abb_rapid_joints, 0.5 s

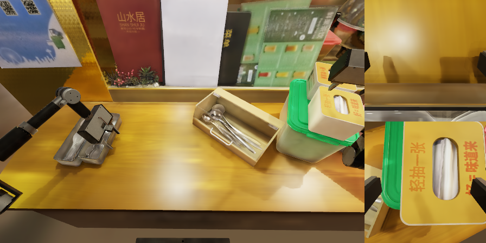R joints 154 -70 -88 -112 -3 147 2, 554 -492 397, 45 -30 -84, -41 -90 10, 70. L joints -121 -65 127 -86 -56 90 65, 617 331 41, -5 -35 -93, -99 13 0, 81. Torso joints 555. Base. Head 0 50. Camera 146 -1 734, 64 0 -77, 0 -100 0
T_ROB_R: MoveAbsJ [154.3,-69.6,-88.1,-112.3,-3.5,146.6,2.0], vmax, fine, tool0;
T_ROB_R: g_MoveTo 69.7;
T_ROB_L: MoveAbsJ [-121.4,-65.3,127.3,-86.2,-56.4,89.6,64.6], vmax, fine, tool0;
T_ROB_L: g_MoveTo 81.3;
Set_torso [555.0];
Set_base [0.0,0.0,0.0];
Set_head [0.0,49.8];

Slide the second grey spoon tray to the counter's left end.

T_ROB_R: MoveAbsJ [154.2,-69.7,-88.1,-112.3,-3.6,146.6,1.9], vmax, fine, tool0;
T_ROB_R: g_MoveTo 69.9;
T_ROB_L: MoveAbsJ [-121.6,-63.6,125.7,-84.5,-57.8,89.5,67.2], vmax, fine, tool0;
T_ROB_L: g_MoveTo 82.0;
